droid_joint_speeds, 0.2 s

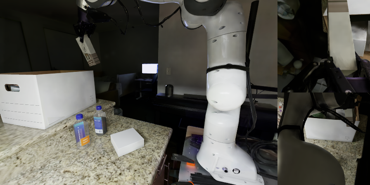R joints -12 8 22 -77 -29 117 15, 722 19 562, 59 -30 -75, 8 95 -32, 37. Camera 109 525 407, 44 -87 -24, -89 -45 -2

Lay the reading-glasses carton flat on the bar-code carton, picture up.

[0.25, -0.10, 0.05, -0.12, -0.49, -0.38, 0.29, 1.00]
